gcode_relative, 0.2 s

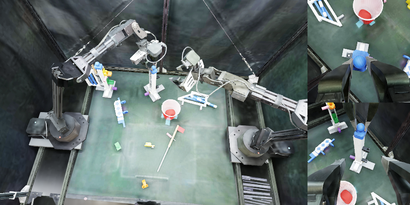R 230 -53 305, 41 74 -53, 88 -48 0, 60. L 287 46 257, -30 -41 -86, -78 63 -3, 21. Camera -229 14 984, 42 2 -91, 8 -100 1

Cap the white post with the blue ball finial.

T1 G91 G1 X0.0 Y0.0 Z0.0 A0.0 B0.0 C0.0 S60.8
T2 G91 G1 X-0.4 Y-0.3 Z0.1 A0.0 B0.3 C8.2 S0.0
